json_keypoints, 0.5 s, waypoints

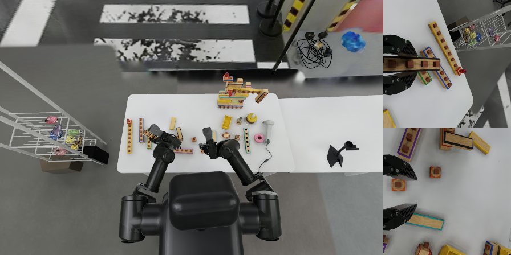R 425 -70 78, 44 11 -89, 25 -97 0, 49. L 462 276 136, 37 60 -71, 86 -51 1, 31. Camera 47 22 1337, 37 0 -93, -2 -100 -1
{"right": {"points": [372.1, -83.8, 184.4, 416.6, -37.1, 77.6, 433.4, -103.5, 77.5]}, "left": {"points": [418.3, 203.3, 220.7, 484.1, 262.7, 135.9, 440.2, 289.0, 135.6]}}

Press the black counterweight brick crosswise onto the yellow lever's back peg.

{"right": {"points": [408.4, -11.6, 165.4, 453.4, 35.1, 58.6, 469.8, -32.4, 58.6]}, "left": {"points": [410.1, 299.5, 201.2, 437.6, 379.8, 115.8, 418.0, 383.9, 115.7]}}
